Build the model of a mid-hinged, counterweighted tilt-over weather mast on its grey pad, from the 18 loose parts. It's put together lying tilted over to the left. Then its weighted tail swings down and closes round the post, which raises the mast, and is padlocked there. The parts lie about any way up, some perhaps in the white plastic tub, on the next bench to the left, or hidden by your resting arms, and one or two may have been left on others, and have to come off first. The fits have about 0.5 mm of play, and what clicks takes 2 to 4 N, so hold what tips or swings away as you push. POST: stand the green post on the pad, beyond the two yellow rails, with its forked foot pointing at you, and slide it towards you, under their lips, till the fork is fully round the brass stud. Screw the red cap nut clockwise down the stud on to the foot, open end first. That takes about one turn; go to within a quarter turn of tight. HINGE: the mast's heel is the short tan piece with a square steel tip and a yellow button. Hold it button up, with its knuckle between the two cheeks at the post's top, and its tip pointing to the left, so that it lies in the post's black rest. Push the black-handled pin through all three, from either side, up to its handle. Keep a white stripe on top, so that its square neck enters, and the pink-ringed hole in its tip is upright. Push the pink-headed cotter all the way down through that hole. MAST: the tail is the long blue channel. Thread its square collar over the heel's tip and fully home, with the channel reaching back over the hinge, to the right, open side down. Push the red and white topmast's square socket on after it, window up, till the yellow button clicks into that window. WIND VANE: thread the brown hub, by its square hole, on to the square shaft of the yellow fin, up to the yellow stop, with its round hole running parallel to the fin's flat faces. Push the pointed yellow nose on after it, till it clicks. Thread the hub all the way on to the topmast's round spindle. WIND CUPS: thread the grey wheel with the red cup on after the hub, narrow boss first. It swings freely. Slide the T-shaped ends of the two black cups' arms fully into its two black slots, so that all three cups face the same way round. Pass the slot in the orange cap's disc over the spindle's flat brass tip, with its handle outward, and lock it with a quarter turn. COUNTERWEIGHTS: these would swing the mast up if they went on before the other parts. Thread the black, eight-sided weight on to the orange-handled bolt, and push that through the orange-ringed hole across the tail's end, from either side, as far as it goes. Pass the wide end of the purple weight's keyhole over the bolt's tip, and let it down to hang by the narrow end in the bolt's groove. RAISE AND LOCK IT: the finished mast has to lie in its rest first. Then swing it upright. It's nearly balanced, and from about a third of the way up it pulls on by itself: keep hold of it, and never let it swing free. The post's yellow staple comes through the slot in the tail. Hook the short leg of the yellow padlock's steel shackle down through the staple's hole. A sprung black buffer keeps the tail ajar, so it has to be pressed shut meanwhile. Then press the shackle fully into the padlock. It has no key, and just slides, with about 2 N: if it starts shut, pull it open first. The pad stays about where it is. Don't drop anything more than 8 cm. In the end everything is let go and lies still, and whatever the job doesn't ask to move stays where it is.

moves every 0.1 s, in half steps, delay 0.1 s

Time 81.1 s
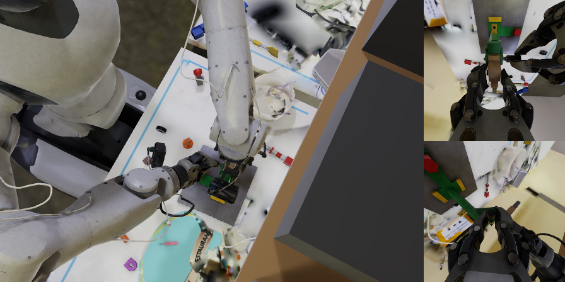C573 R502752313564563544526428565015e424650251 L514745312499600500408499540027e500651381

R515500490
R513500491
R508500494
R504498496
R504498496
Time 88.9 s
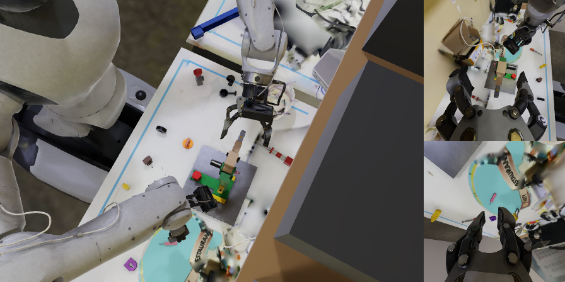C573 R476775268495599485545489411026e421669246 L521733318482545412402500520099e510671441

R501530479505534515500
R502528481505532513500e515536508
R502518490504520507500e509526504
R502516495504516507500
R501516493504518507500
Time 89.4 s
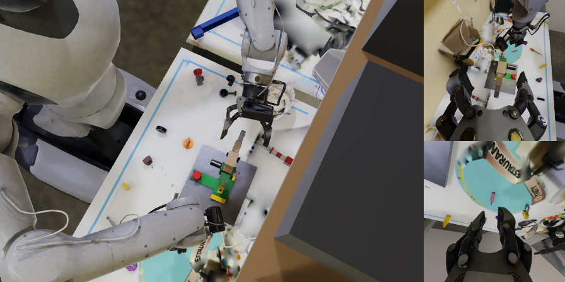C573 R476781263482598492522496403026e425675247 L521733318482545412402500520099e510671441

R501516493504516507500
R499512494504514507500
R501508497502508504500
R501508497502508504500
R501512497503512505500
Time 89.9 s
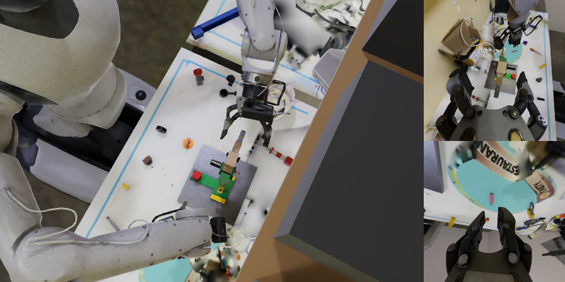C573 R476783261476597497510499401026e427678249 L521733318482545412402500520099e510671441

R500512496503512505500
R500508500502506504500e513498507
R501502502e510494506
hold
hold
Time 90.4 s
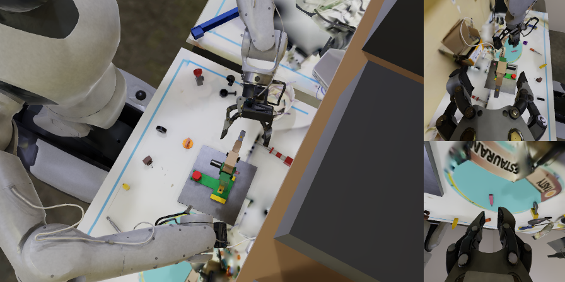C573 R476785260474596499504500400026e429679250 L521733318482545412402500520099e510671441

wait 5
R495522503
R488540504500496500500
R486534503
R487530502
R491530500
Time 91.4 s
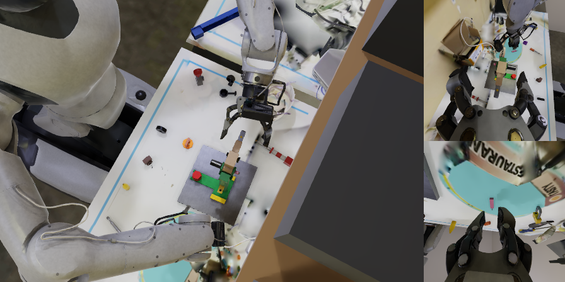C573 R475791260474597499505500400026e429682251 L521733318482545412402500520099e510671441

R489530501
R491524500
R494520501
R494518501
R494518501
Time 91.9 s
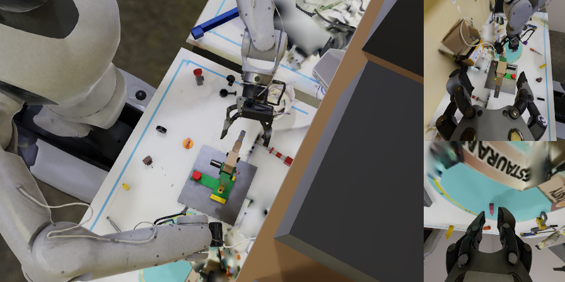C573 R473796261474596499505501400026e430685251 L521733318482545412402500520099e510671441

R496512500
R496510500
R497512499
R496514500
R496510500501498502474
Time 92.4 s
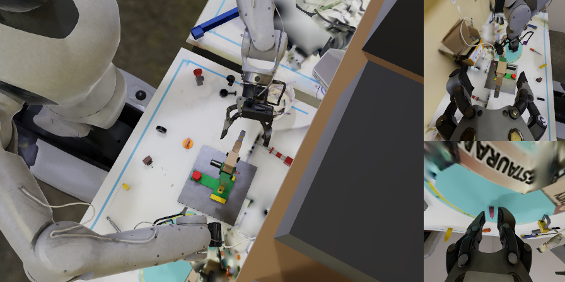C573 R472799261474596499505501400026e430686252 L521733318482545412402500520099e510671441

R498504501501498502474
R498502501500500500486
R498502501500500500492
R498502501500500500492
R497502499500500500492
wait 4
R501472497
R504442496501498497492
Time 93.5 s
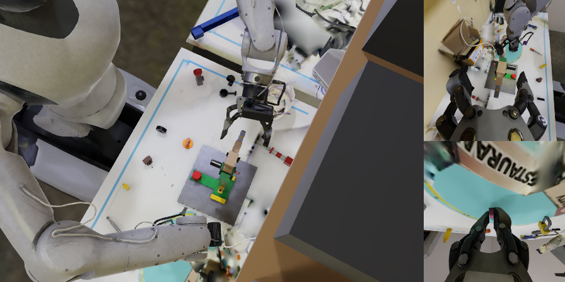C573 R472799261473596500506501400008e430686252 L521733318482545412402500520099e510671441

R532444475507494487492
R552462456512490480492
R545476455509492482492
R547472474512490478492
R555464493518486473492
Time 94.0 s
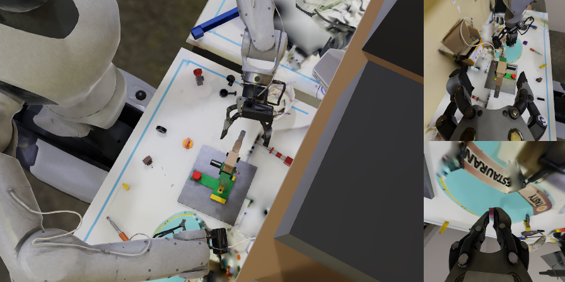C573 R479790255484599506515508401008e425681248 L521733318482545412402500520099e510671441

R559454506520486472492
R556452517518486473492e472498485
R555450528517484471492e472500485
R550450537521484471492
R546450542520482472492
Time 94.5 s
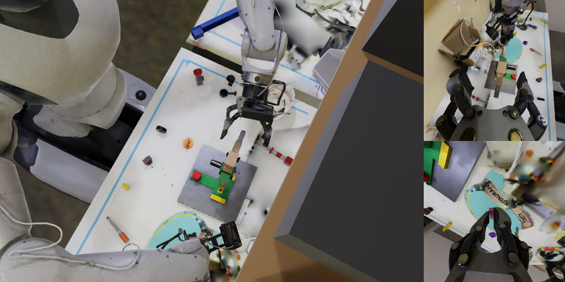C573 R493779259507597522533519407008e420680245 L521733318482545412402500520099e510671441

R548446541519484470492
R548444545520484472492
R549444543520482472492
R549444547519482470492
R549446547519484470492
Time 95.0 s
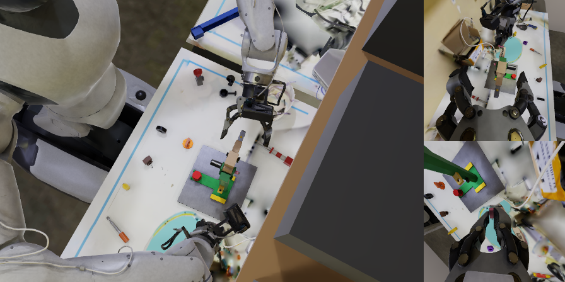C573 R505766271525587542553524419008e417679243 L521733318482545412402500520099e510671441

R545448549520484472492
R545448549519484475492e507522505
R546446551518482473492e511524508
R548446554521482471492
R541450551520482472492
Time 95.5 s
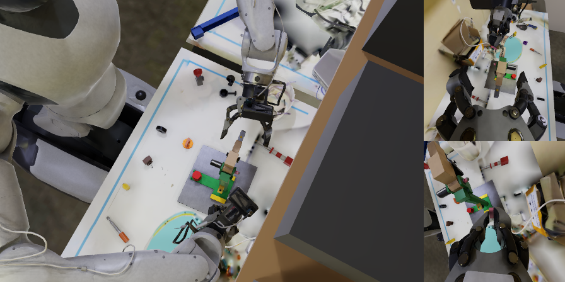C573 R516753284538570561571521432008e418683244 L521733318482545412402500520099e510671441

R541450551518484473492
R537450551520484474492
R535450552520482474492
R529454548520482472492
R523452549520482472492
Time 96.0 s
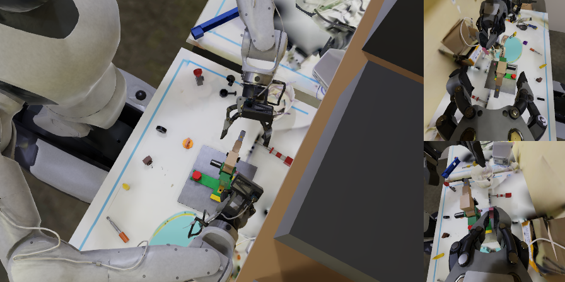C573 R525740297541547578585512448008e423687247 L521733318482545412402500520099e510671441

R495466538518486478492
R471482522508488485492
R466486513509492487492
R478490509506494490492
R487502505504496496492e496494497
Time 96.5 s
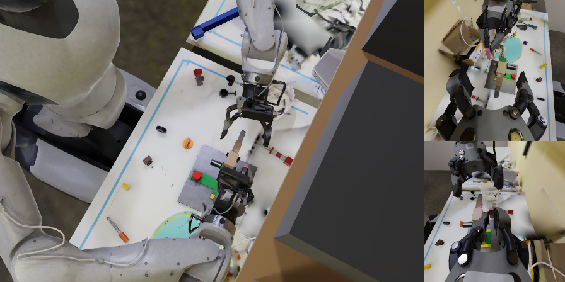C573 R522733304539530587591502459008e423688248 L521733318482545412402500520099e510671441

R490510503e502490499
R491516500
R494508501501500497492
R494506501
R494510501e504490500
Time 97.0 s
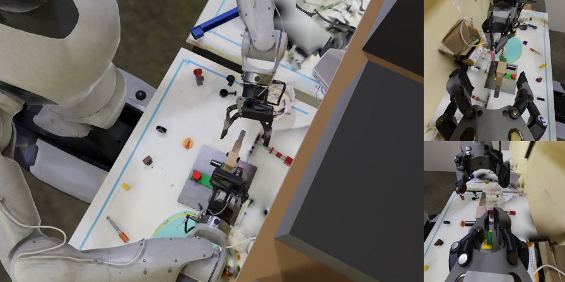C573 R519736305538528588592501460008e422688247 L521733318482545412402500520099e510671441

R494508501501498497492e507486501
R496506500
hold
R504496500
R504496500
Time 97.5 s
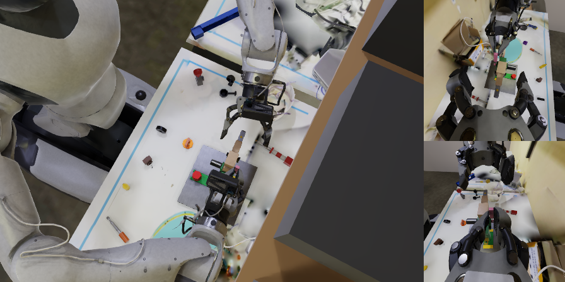C573 R517738305538527589592500461008e422687247 L521733318482545412402500520099e510671441

R504496500
R503498501
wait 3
R500504500
R499508498501500502492
R499508498
R498506501
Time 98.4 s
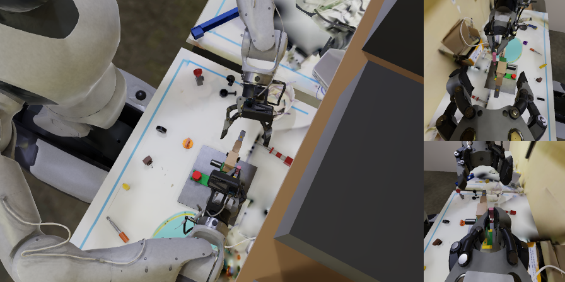C573 R518738304538527589592500460008e423687247 L521733318482545412402500520099e510671441

R496502502e502492499
R496502502e502492499
hold
hold
hold
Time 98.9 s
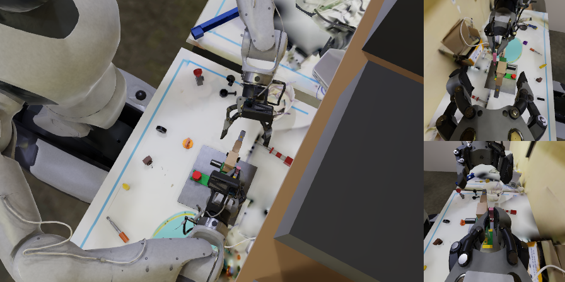C573 R518738304538527589592500461008e423686247 L521733318482545412402500520099e510671441

hold
hold
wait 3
R500502500499502503492
R500506500501502506492
R499510498
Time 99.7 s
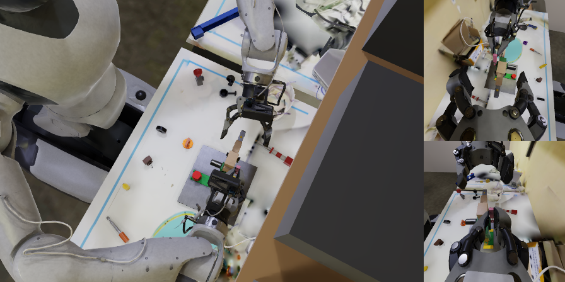C573 R518739305538527589592502460008e423686248 L521733318482545412402500520099e510671441

R501516497
R500514500e512488505
R500508500e511486504
R501504497
hold
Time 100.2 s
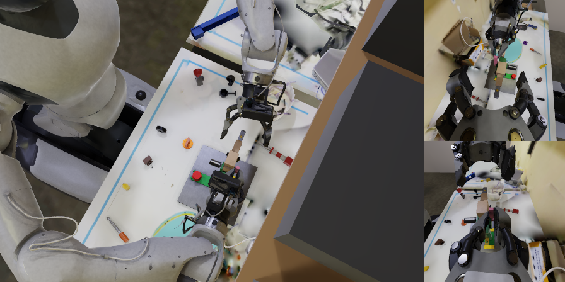C573 R518741305537527589592504460008e425685248 L521733318482545412402500520099e510671441

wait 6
R500506500
R500512500
R498512501
R499514503
R499514503e513492507
